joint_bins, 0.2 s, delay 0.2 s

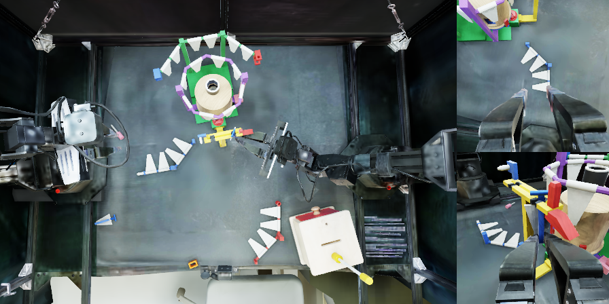R joints -1 4 57 26 -57 -14, 79 -41 162, 36 93 -11, 93 -36 2, 5. L joints 12 -42 28 -1 72 0, 54 235 299, 9 -52 -85, -98 -19 2, 21. Camera -20 6 857, 9 -2 -100, -1 -100 2

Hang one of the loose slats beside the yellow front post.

143 137 114 169 115 110 0 128 128 128 128 128 128 90
